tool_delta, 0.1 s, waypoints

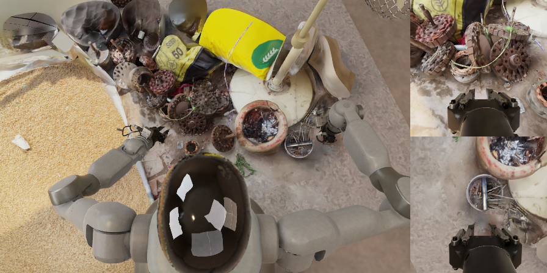R 506 1328 414, 10 99 1, -4 0 100, 34. L -196 1503 522, 34 75 57, 86 0 -51, 26. Camera 1552, 0 95 31, 100 0 0

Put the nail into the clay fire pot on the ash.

R500500500500500499501 L501499511500500500486
